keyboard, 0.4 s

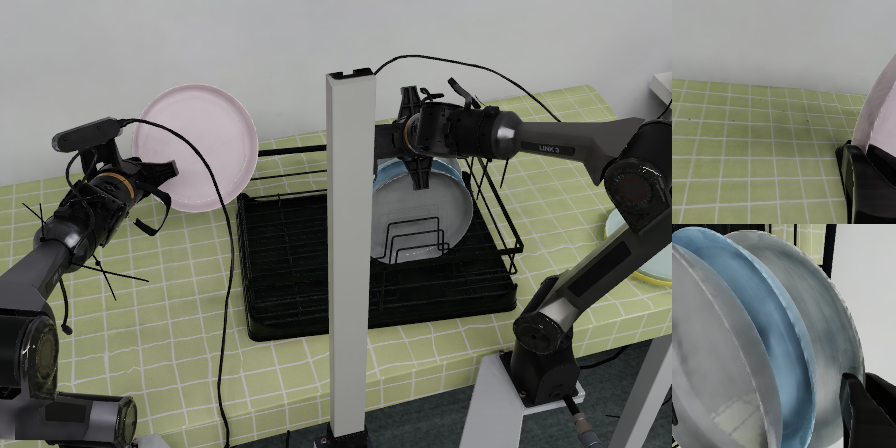R 103 743 974, -10 64 77, -13 -77 62, 6. L -275 724 876, 0 46 89, 96 -26 13, 4. Camera 957, 0 68 73, 100 0 0

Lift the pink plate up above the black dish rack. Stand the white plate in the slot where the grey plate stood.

R> a1 f7 w1 k6 l1 x3 L> x4
